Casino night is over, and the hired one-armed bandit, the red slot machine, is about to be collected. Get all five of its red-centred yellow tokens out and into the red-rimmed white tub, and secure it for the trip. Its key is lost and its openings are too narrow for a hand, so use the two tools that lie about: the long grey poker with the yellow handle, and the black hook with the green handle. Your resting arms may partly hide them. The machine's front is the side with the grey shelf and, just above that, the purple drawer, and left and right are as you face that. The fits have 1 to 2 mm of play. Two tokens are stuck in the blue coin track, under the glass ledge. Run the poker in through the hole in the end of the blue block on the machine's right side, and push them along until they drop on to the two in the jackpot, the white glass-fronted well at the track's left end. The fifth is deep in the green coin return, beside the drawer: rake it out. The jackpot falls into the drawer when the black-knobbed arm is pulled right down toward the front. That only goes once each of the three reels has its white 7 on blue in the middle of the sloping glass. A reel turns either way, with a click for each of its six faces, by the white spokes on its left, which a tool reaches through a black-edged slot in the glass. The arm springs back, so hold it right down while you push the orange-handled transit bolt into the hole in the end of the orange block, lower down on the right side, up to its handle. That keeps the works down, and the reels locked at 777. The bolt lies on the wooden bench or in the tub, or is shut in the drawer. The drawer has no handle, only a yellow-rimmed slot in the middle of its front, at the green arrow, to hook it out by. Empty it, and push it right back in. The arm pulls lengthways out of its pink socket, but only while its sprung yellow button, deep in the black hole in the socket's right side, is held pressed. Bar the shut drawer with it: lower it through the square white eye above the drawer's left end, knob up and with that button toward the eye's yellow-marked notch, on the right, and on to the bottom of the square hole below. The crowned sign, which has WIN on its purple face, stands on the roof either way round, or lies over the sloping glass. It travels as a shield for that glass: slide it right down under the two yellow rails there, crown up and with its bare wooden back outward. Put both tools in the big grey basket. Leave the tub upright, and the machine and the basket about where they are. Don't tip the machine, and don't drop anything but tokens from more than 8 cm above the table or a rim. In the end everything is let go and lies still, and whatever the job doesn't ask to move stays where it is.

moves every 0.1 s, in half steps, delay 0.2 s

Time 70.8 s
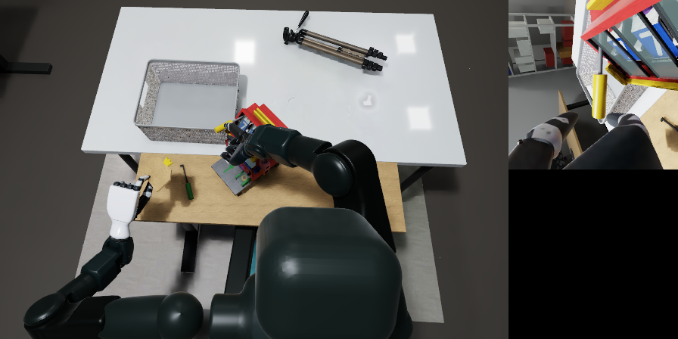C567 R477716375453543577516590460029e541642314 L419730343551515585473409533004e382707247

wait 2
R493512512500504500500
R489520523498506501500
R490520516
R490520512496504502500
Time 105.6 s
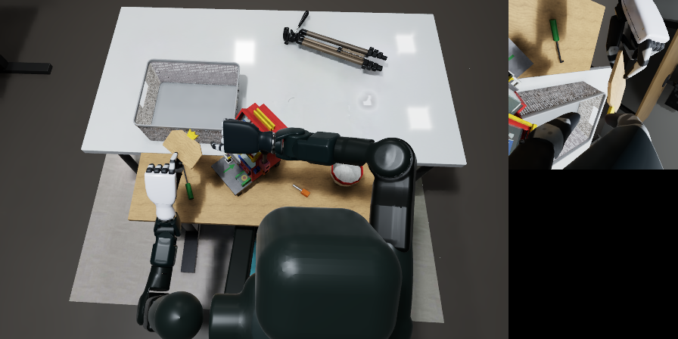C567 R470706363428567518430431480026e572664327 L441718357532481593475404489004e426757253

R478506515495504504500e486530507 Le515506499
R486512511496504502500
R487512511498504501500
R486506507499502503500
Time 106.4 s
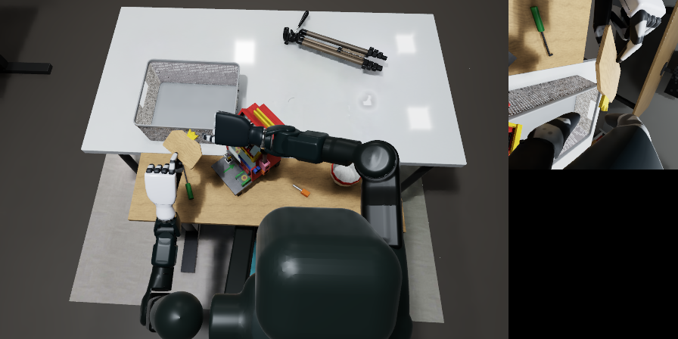C567 R464706369426564521433427487025e567670329 L441718357532481593475404489004e428758253

R496504502
hold
hold
hold
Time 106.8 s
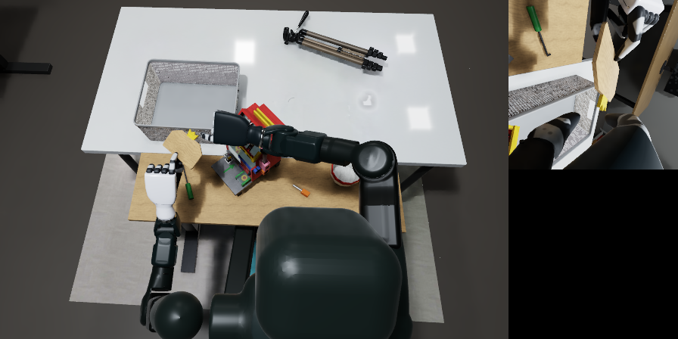C567 R464706369426564521434426488025e566670329 L441718357532481593475404489004e428758253

hold
hold
hold
hold
hold
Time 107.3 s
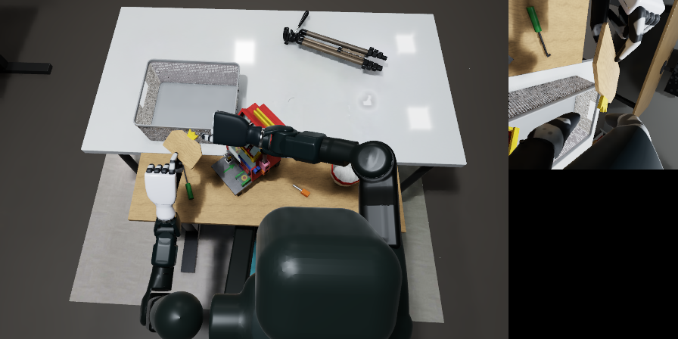C567 R463707369426564520433426488025e566671329 L441718357532481593475404489004e428758253

R483506502
R469510504
R469512500497498499500
R471512496
R474510497
R476510496
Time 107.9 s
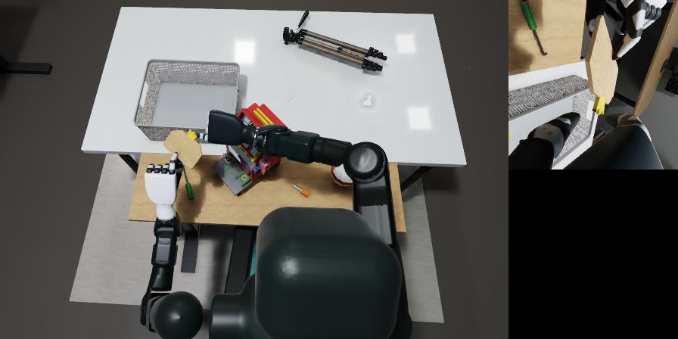C567 R459708371426564521433426489025e561672330 L441718357532481593475404489004e428758253

R484508494
R487506495
R486506498
R484508499
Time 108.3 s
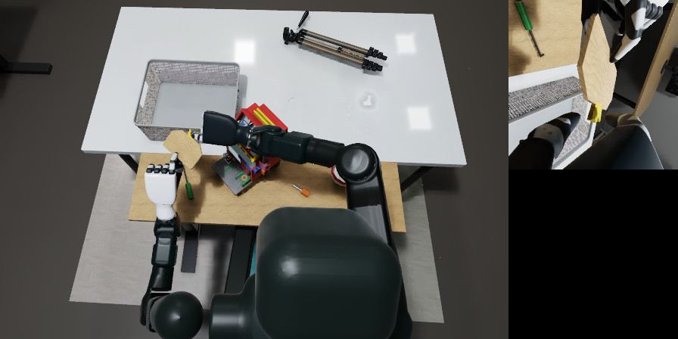C567 R456709371426564521433426489025e558674330 L441718357532481593475404489004e428758253

R483508497
R488506495
R493504495
R498502496498498501475
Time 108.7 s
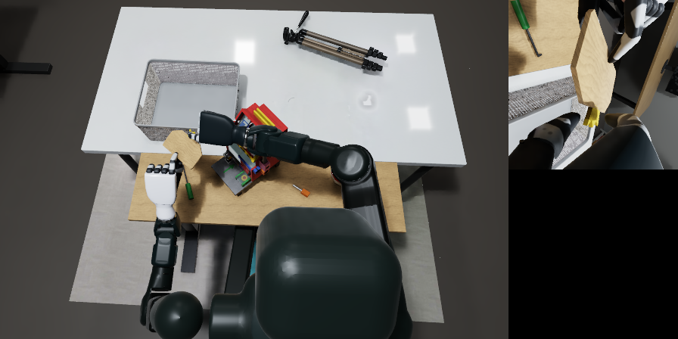C567 R453710372426564521433426489025e555675329 L441718357532481593475404489004e428758253

R499500498498498501475
hold
hold
hold
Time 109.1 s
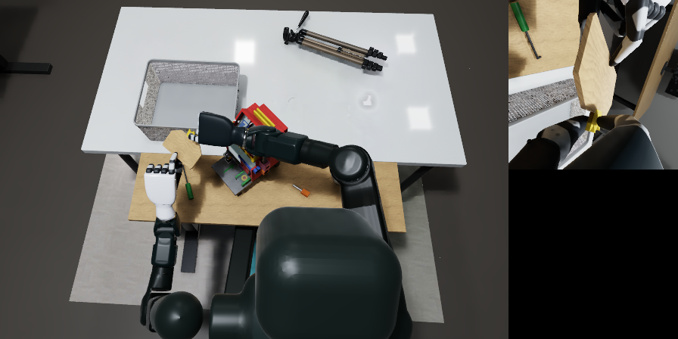C567 R453711371426564520434426489005e555676329 L441717357532481593475404489004e428758253

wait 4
L500500500500500500526
L500500500500500500526
L500500500500500500514
L500498500500500500505
hold
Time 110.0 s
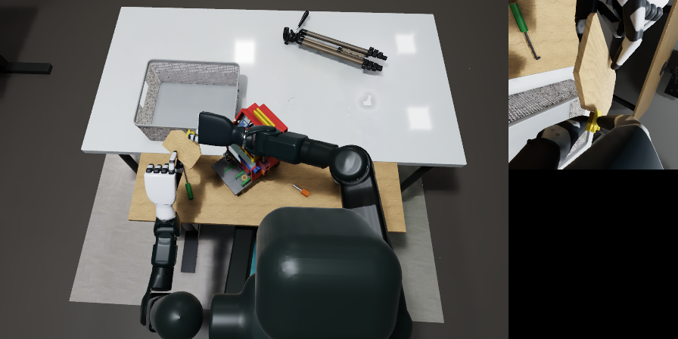C567 R453711371425564519434426488005e555676329 L441718357532481593475404489018e428758253

hold
hold
L492504484
L483508470
L476516456500500500505
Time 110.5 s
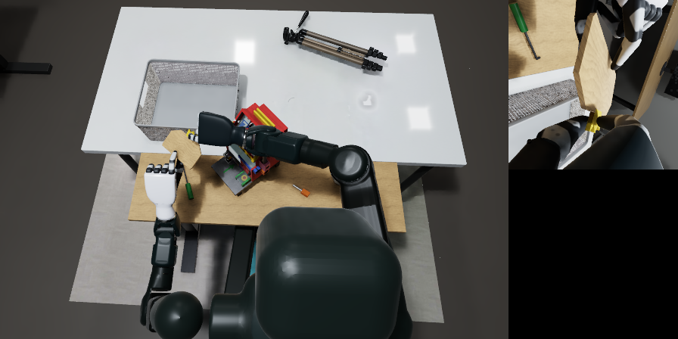C567 R453711371425564519434426488004e555676329 L441718357531481593475404489019e428758252

L473514453500500500505
L478514464
L483510470500500500511
L487506473502500499511
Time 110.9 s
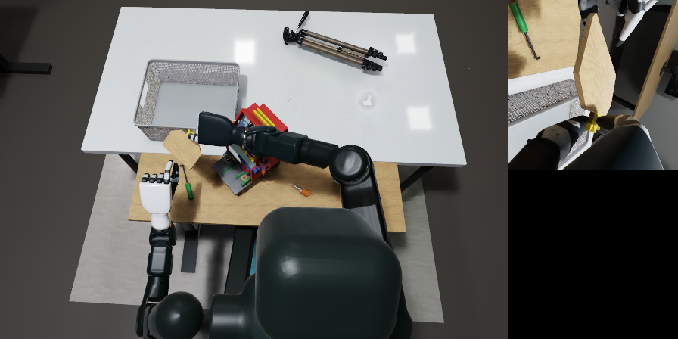C567 R453711371425564519434426488004e555676329 L437721350531482593475404490020e426757245

L488504475502500499507
L488504479
L489502483
L492502484
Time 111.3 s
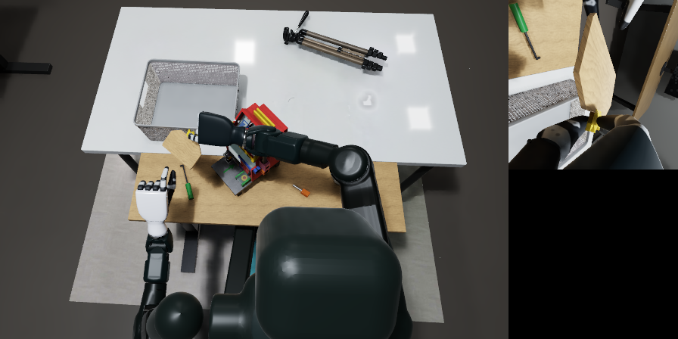C567 R453711371425564519434426488004e555676329 L434722346531482593475404489027e425756240

L492502484
L492502484
L491500486
L496500491
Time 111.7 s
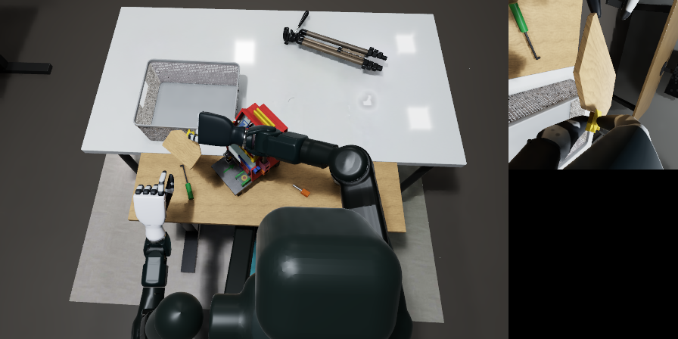C567 R453711371425564519434426488004e555676329 L433723343531482593476404489027e425756238

L498498496
L499496498
L499496498
L499496498
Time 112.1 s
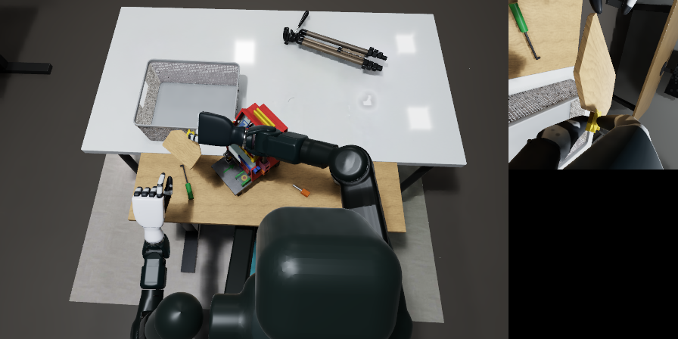C567 R453711371425564519434426488004e555676329 L432724342531482593476404489027e424755236

L499496498
L499496498
L499496498
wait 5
R528496513508502494500
R554492525514502489500
R558488532515504490500
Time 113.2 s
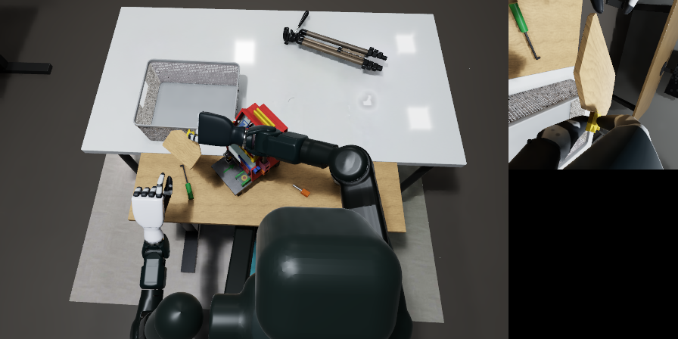C567 R453711371426564519434426488004e555675329 L432723342531481593475404489027e424755236

R562474536518506491500
R568472534521504488500
R559474529517504489500
R561470530518506491500
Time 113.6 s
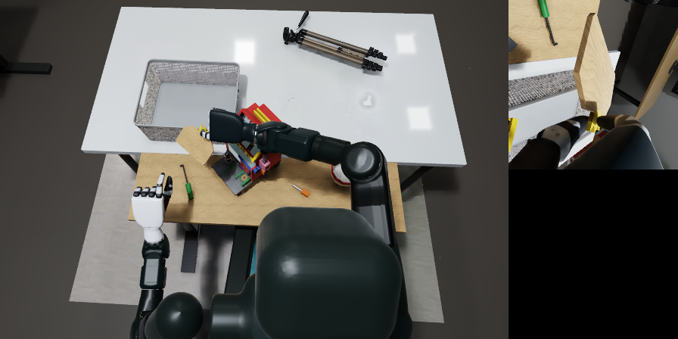C567 R463710375431567526428433482004e561671329 L432723342531481593475404489027e424755236

R568472529522506489500
R560474527518506491500
R563474529521506492500
R569478528523504489500e553484490
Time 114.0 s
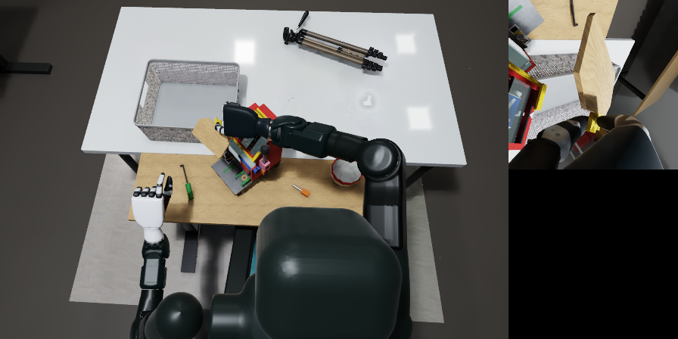C567 R474707379436568536423441477004e569665328 L432723342531481593475404489027e424755236

R563482525518506491500e549490492
R569488527517506494500
R570496524518504491500
R565500524516504492500
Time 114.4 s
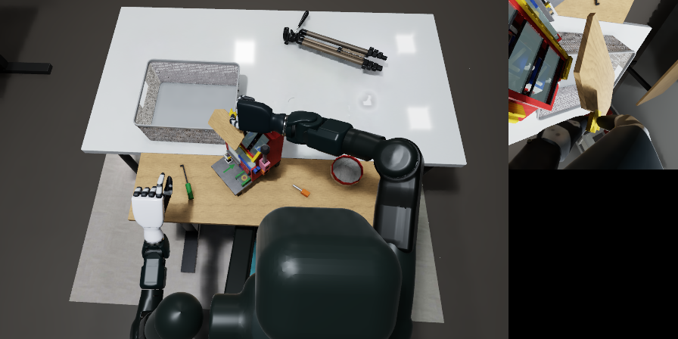C567 R485703384442567547419450471004e577662326 L432723342531481593475404489027e424755236

R551502518513504496500
R541510511508502498500
R535514508506502499500e535526499
R530516507e533530499
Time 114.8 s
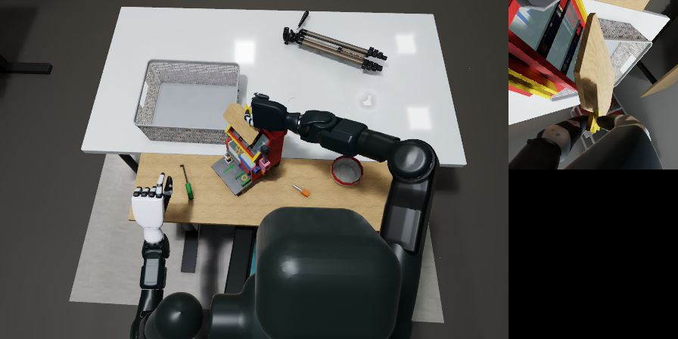C567 R495703387446564554416457467004e583661325 L432723342531481593475404489027e424755236

R525516506
R522520505
R513514500498500501500
R511514499
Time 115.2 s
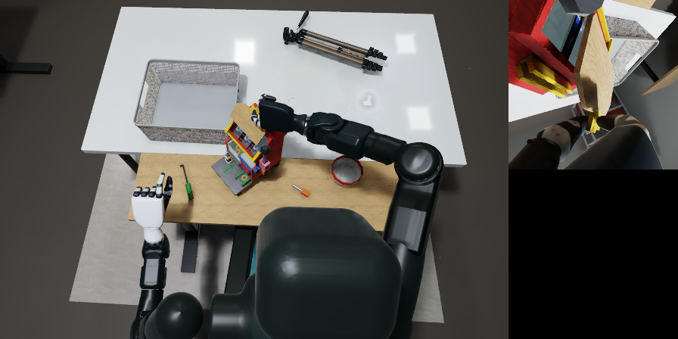C567 R499706388446563556416457467004e588665325 L432723342531481593475404489027e424755236

R511514499497500504500e518526500
R511514499e518530500
R512516501
R510514502
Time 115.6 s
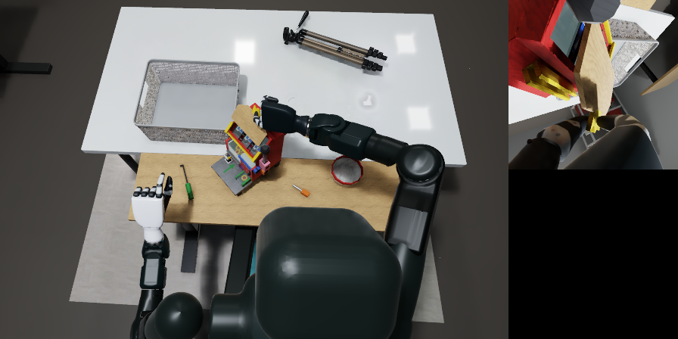C567 R500707388445563555416456467004e589667325 L432723342531481593475404489027e424755236

R504504500
hold
hold
hold
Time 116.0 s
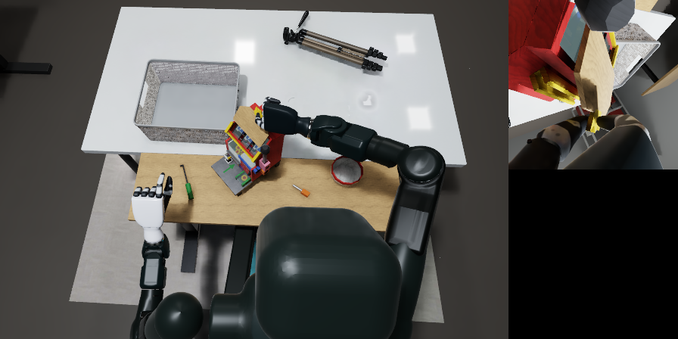C567 R502709388445563555417455468004e591670325 L432723342531481593475404489027e424755236

hold
R503506501499500503500
R503510501
R504512500499498503500
R503510501
R506512504497500504500
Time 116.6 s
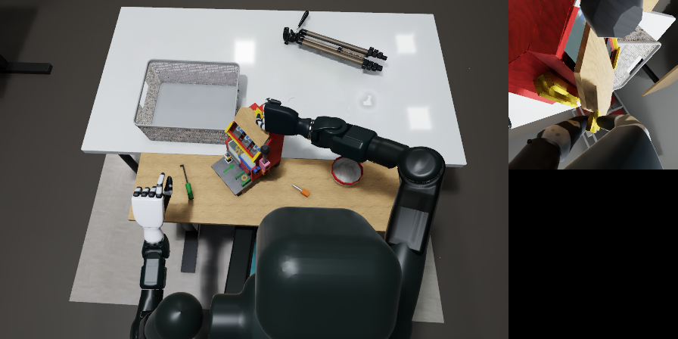C567 R502710388444563554417454468004e591671325 L432723342531481593475404489027e424755236

R504512503e509526500
R501512502e507528501
R505514502
R505514502
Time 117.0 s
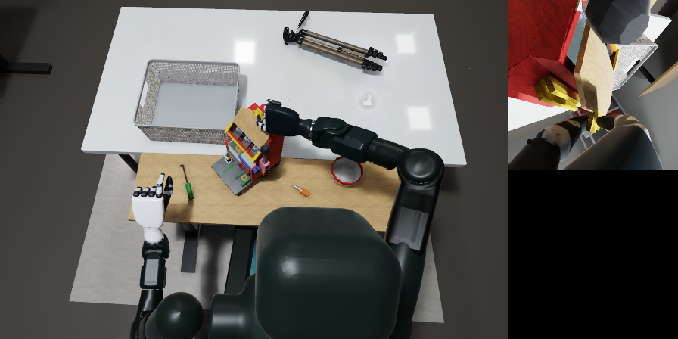C567 R502711388442562553418453467004e592673325 L432723342531481593475404489027e424755236

R503504501
hold
hold
R502502504
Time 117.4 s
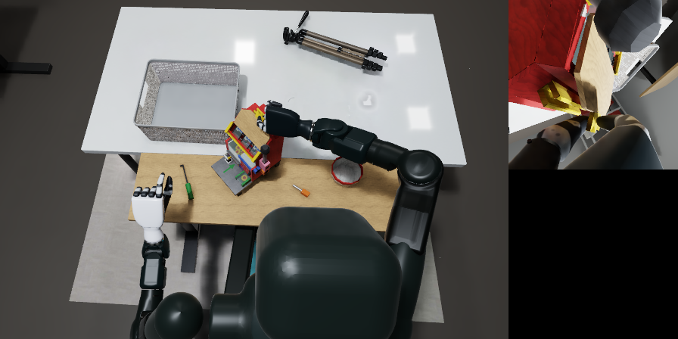C567 R502713388443562553418452468004e593675325 L432723342531481593475404489027e424755236

R503504505
R502504504
R501504502
R497508499
R494512496
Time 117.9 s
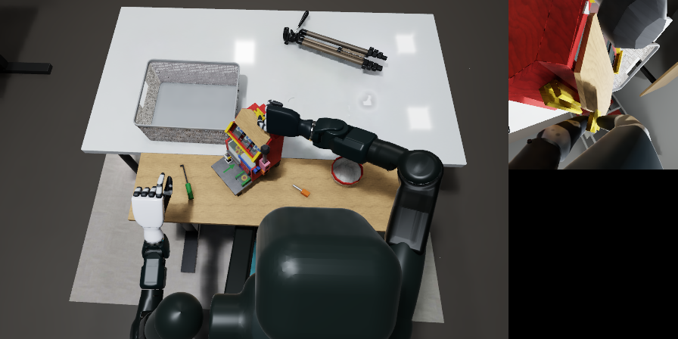C567 R503713388442562553418452468004e593676325 L432723342531481593475404489027e424755236

R493516495
R492516493
R492520493e501524502
R491520491e501526502
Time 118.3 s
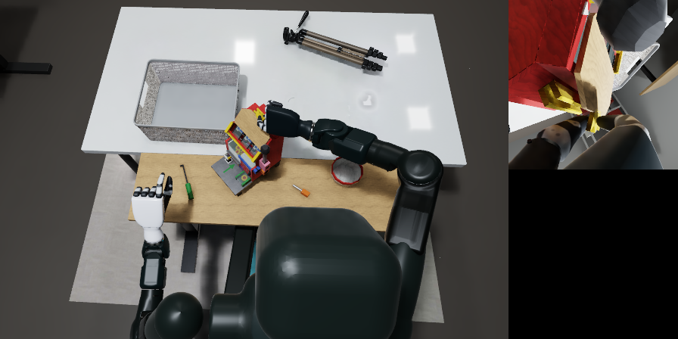C567 R503713388442562554418452468004e593676325 L432723342531481593475404489027e424755236

R496522493
R497516495
R499512498
R499510498
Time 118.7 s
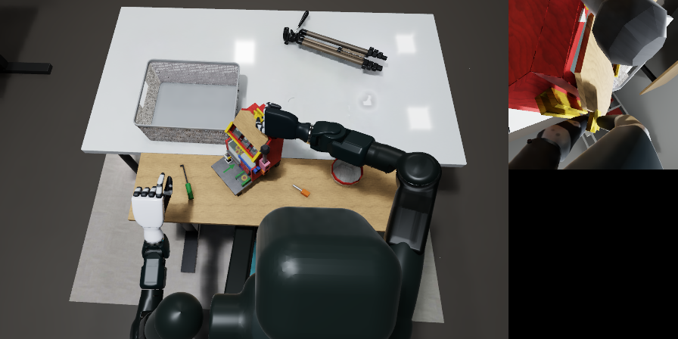C567 R502714387442561554418452468004e593679325 L432723342531481593475404489027e424755236

R498510496
R498510496
R499510498
R499508498
R499508498
R499510498
R499510498
R499508498
R500508500
R502508499
R503508496
R503508496
R501508497
R501508497500500500516
R499508498500500500516
R499508498497500499507
hold
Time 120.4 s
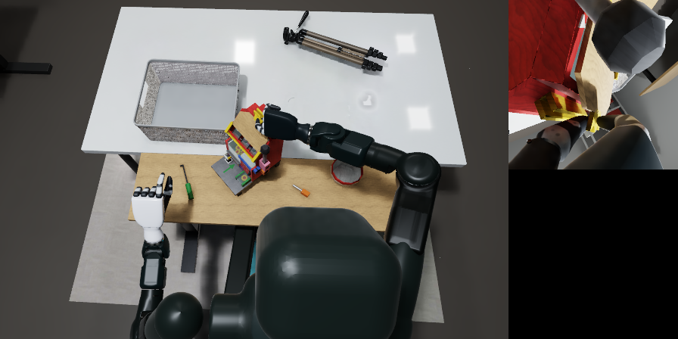C567 R501715387442561554419452468004e593679325 L432723342531481593475404489028e424755236

hold
hold
hold
hold
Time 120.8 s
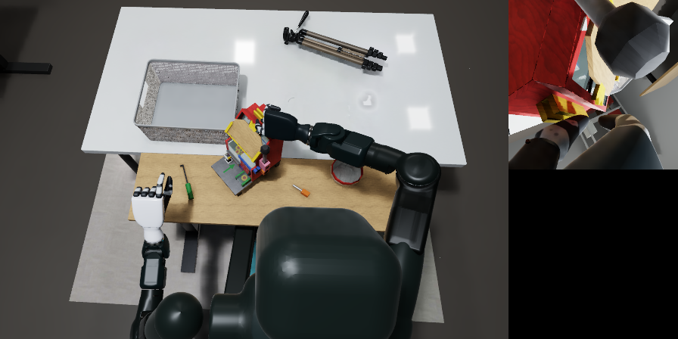C567 R501716387443562554418452468009e594679325 L432723342531481593475404489028e424755236

R513482489
R523462480
R541444469503500501505
R552434466504502500505
R549446472503502501517
R538460482503502501517e543484475
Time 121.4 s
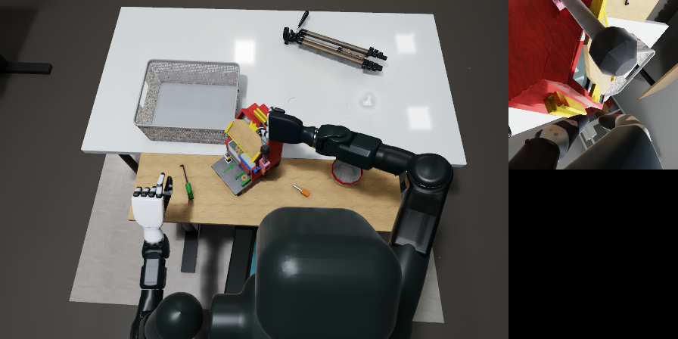C567 R505711381442563552418452468010e599676323 L432723342531481593475404489028e424755236

R529474486503502501509e532494480
R523484487
R520490490
R517490494
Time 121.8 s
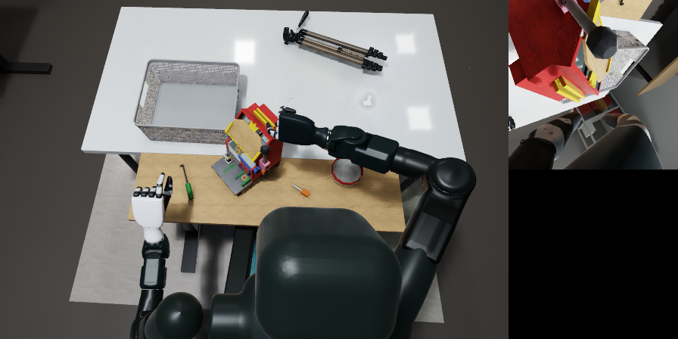C567 R510704377442562553419451467023e606672319 L432723342531481593475404489028e424755236

R514490493
R514490493
R514490491
R509490496
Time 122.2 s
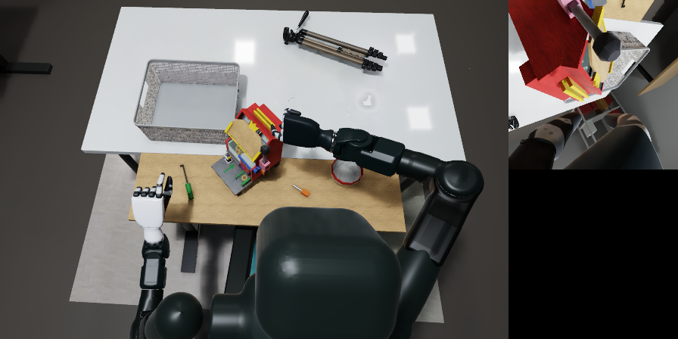C567 R514703375442562553419452468023e609671317 L432723342531481593475404489028e424755236

R504492498
R503494501
R500494500
R500494500
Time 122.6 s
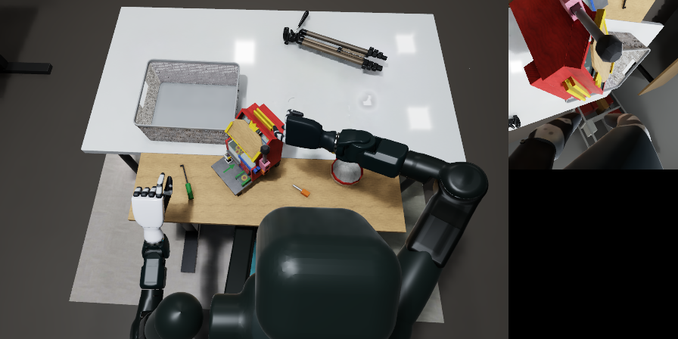C567 R515703374443562553418452468023e610671316 L432723342531481593475404489028e424755236

R500494500
R500494500
R501494502
R501494502
R500496500
R500496500
R500496500
R501496502
R501496502
R511522490502492495500 L512502501493508499507
R519548480504484489500 L524502504488516497507
R528568475502484486500 L530500503486520498505
R524552486499492489500 L521500501490514498500
R524548486500492491500 L521500503491514500507
R526554481504486489500 L529502506486516498507
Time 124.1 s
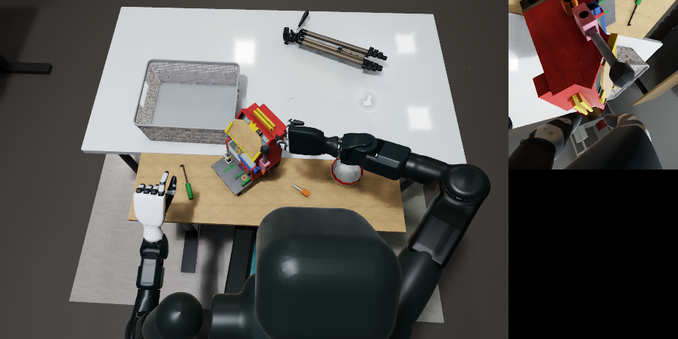C567 R517710369442565549419458459023e612672315 L436723342539486591473404497030e421753236

R533570477503484488500 L536498505486520498505
R524550486500492491500 L525496501491514500500
R524546486499492494500 L524496504491514500508
R527554478505486491500 L532494507488518499508
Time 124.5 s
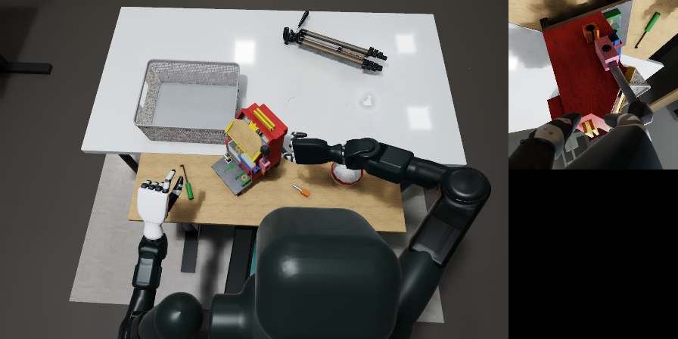C567 R522720365443568545420466450023e614675314 L440723343549493587471405508033e417751237

R535570476503486488500 L540492509487520500505e462476523
R523550484501492493500e513528494 L528492507492514502500e467480518
R523546487501492493500e511530495 L528492507492514502508
R526558481503486492500 L534492510487516500508
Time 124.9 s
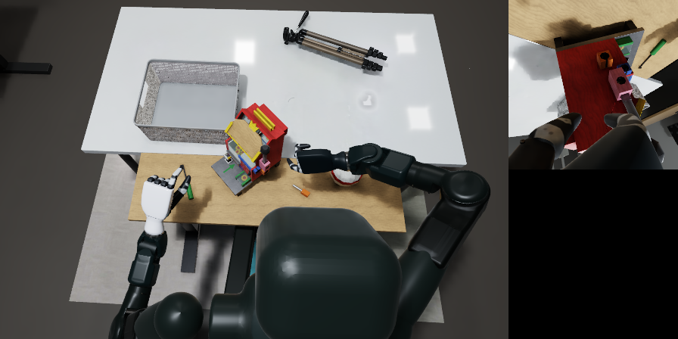C567 R525729362443571542423472443023e616677313 L446722344557499582471406518037e413749239

R535574476503486488500 L543488510487520500505
R523552484501492493500 L529488506494514501500
R519550484501492493500 L532488507492514502508e476480529
R523560482506488490500 L541490511487516502508e472478538
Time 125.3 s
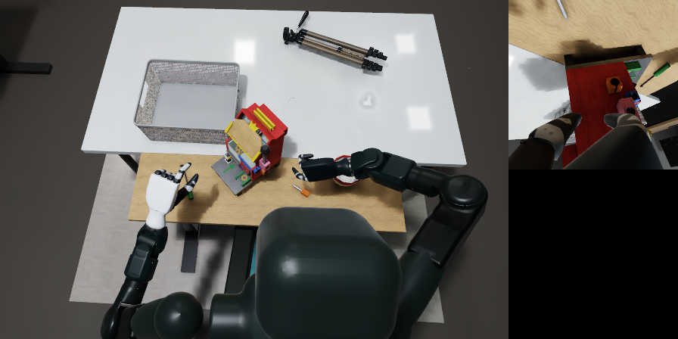C567 R530740358445573539427479435023e617683312 L452720346566505575474408529041e408746244

R529574477505486488500 L546486513487520502506
R518552482499492494500 L531488509492514502500
R513552485500492491500e503536496 L534486510492512502508
R514562484504488489500e501544497 L545486511487516502508
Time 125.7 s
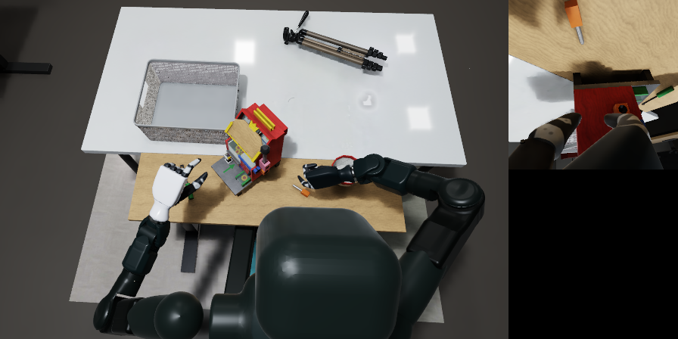C567 R536750355447575539430487429023e618687311 L459719348574511567478411539045e404742250

R521580479501488488500 L552484515487518502505
R515558481498492492500 L535484512494512501500
R508554485500492491500 L537486513491512500508
R510564488505488488500 L548490517487516500508
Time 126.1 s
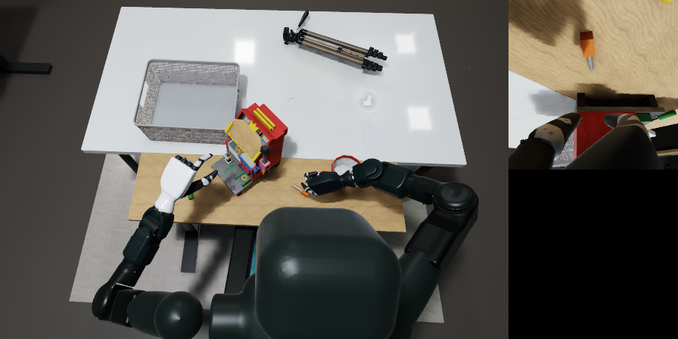C567 R539759354450578538434494425023e618692311 L466718350579517558482415549049e403741257

R511576486505488487500e487548502 L558484519487518502506
R505556487500492491500e494542496 L538484515492512502500
R498528487 L544486517491512500500
R496510493 L558492519484516499500
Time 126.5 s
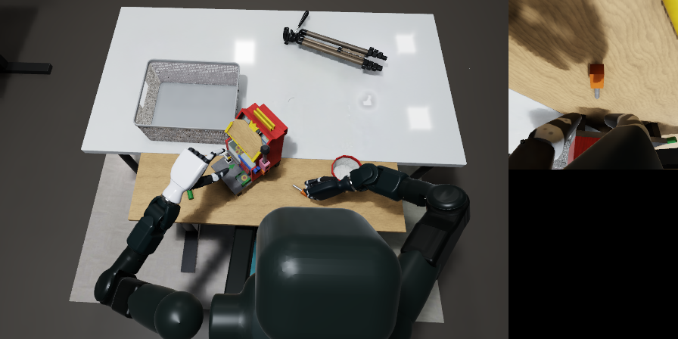C567 R542772352454580538440503420023e617698311 L476715352585522547488419558053e403739268

R498504496 L563490520484516499500
R498502496 L540488514493510499500
R498504496 L533494513495508498500
R498504496 L535502512491508500500
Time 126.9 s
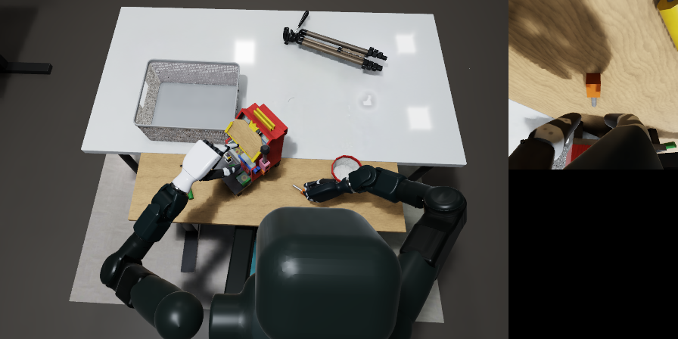C567 R542774351454581537440502420023e616700311 L485714355589526537494425566053e406738278

R498504496e504514494 L537502511491508500500
R498502496e504516494 L531498509493506499500
R501506493 L524500508493504499500
R503508492 L521502506495504498500
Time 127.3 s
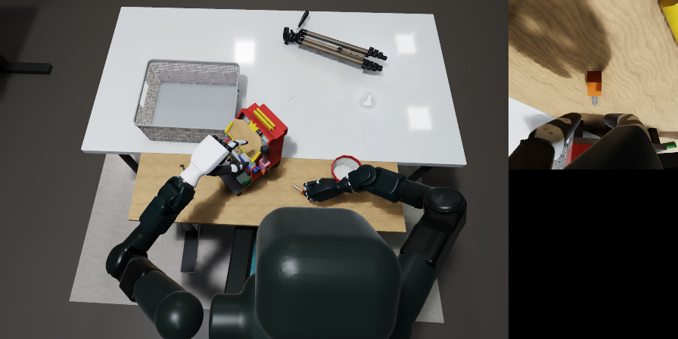C567 R541773352454581537440503420024e616701311 L491714357591527531497429570053e409737284

R500504496 L518502505496504500500
R501504497 L518502505496504500500
L518500505496504500500
L516502506495502498500
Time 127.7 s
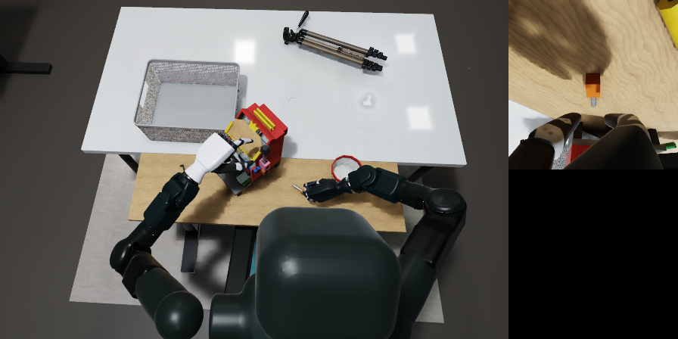C567 R541774351454581537440502420024e617702310 L494714358592528528499431572053e411737287

L511502504
L507504501
L503504501
hold
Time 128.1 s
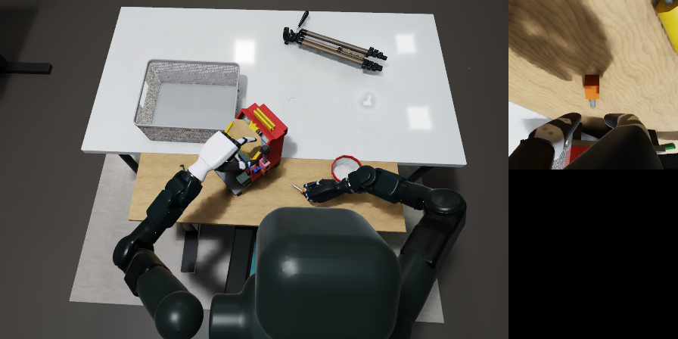C567 R541774351454581536440502420024e617702310 L496714359592528527499432573053e413737289

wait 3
R500514500
R501530502500498500500
R502540499
R498540496
R497534495
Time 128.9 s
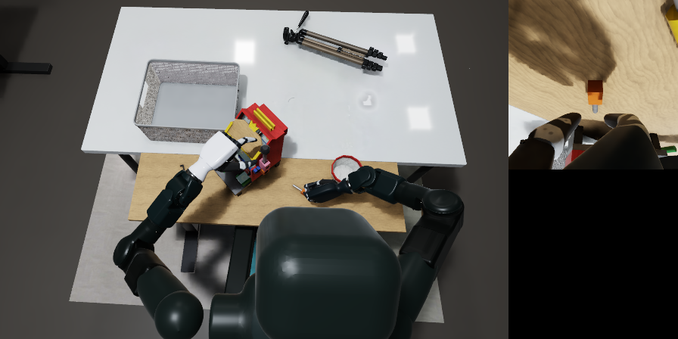C567 R542777352454581537441503419024e616704310 L496715359592528526499433574053e413737289

R497530495e494534492
R497520495e496526493
R499514494
R499508494497500499474
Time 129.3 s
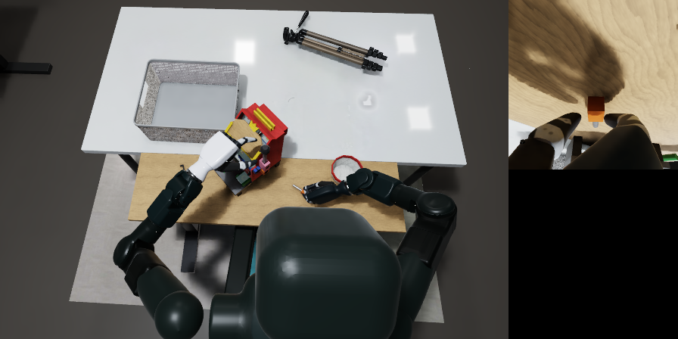C567 R542782352454581537442503419024e615709310 L496715359592528526499433574053e413737289

R499502498497498499474
R499502498500498500488
R500502500500500500488
R500502500500500500488
